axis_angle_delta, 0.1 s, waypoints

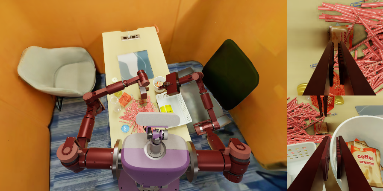R 560 -68 138, 5 76 -65, 99 3 11, 7. L 528 70 82, 0 -2 -100, -97 -23 0, 5. Camera -91 45 1225, 47 1 -88, 2 -100 0

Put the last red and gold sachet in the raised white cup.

right rotation: 0.73 -0.68 0.07 0.3; gripper: 0.0
left position: -0.2 -0.1 -3.7; rotation: 0.87 0.10 0.48 0.4; gripper: 0.4
